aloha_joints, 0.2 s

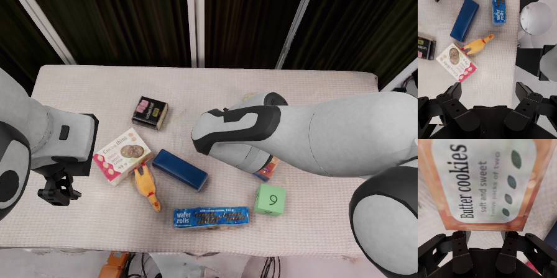R joints -10 33 33 -131 31 178 58, 542 -15 30, 21 38 -90, -88 48 0, 48. L joints -1 -42 1 -154 -1 112 44, 324 246 306, -1 -3 -100, -100 -2 1, 85. Camera 180 2 852, 38 -1 -93, 4 -100 2
[-0.009, -0.727, 0.014, -2.690, -0.020, 1.954, 0.769, 1.00, -0.167, 0.574, 0.569, -2.281, 0.549, 3.101, 1.014, 0.57]

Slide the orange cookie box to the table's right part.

[-0.009, -0.727, 0.014, -2.690, -0.020, 1.954, 0.769, 1.00, -0.376, 0.519, 0.692, -2.424, 0.526, 3.065, 0.824, 0.56]
